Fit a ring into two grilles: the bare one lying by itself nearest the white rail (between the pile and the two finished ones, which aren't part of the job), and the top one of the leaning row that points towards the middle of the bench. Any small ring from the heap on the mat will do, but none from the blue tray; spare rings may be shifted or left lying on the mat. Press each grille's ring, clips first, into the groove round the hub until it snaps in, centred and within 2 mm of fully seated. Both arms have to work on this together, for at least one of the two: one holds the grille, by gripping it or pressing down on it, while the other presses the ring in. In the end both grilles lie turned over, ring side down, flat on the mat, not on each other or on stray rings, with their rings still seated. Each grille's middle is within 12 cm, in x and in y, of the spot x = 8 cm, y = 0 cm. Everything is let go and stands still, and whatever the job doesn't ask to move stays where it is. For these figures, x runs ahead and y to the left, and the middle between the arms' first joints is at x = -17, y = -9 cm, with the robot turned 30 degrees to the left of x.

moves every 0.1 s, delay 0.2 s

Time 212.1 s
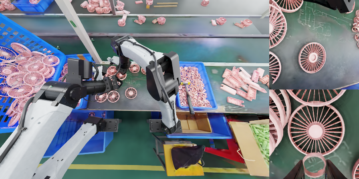C570 R479625330481598503544506590026 L474602294546579541584446509098

R492504512505503500490
R491503513506502500490
R492502513506502501490
R492503514506501501490
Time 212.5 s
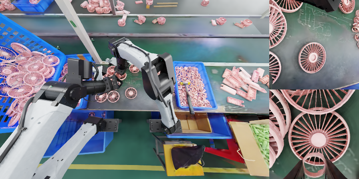C570 R477627329483598502547506588026 L474602294546579541584446509098

R492503514507501501490
R493503513506501501490
R493505512506501500490
R494506511506501500490
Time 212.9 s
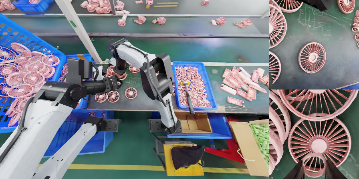C570 R475629330482598504547505588026 L474602294546579541584446509098

R495505511505501500490
R497503510505501500490
R497501511505501500490
R498499511505501500490
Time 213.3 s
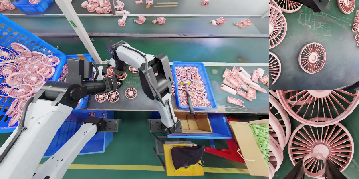C570 R474630330482598504547505588026 L474602294546579541584446509098

R498499511505501500490
R498499511505501500490
R498499509504501500490
R498499507
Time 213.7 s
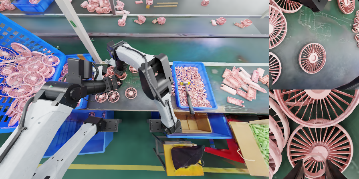C570 R474631331482598506548504588026 L474602294546579541584446509098

R499499504
R498497503
R498496502
R498496502
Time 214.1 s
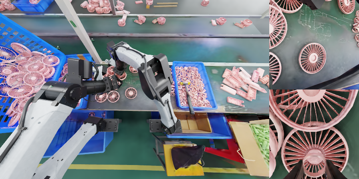C570 R474631332482598508548502588026 L474602294546579541584446509098

R499498501
hold
hold
hold
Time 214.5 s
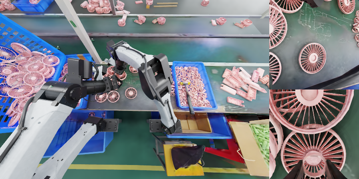C570 R473631333482598509548501588026 L474602294546579541584446509098

R500503499
R501505498499499499490
R501508498
R501511498498500498490
R501513498
R501513498
R501509498
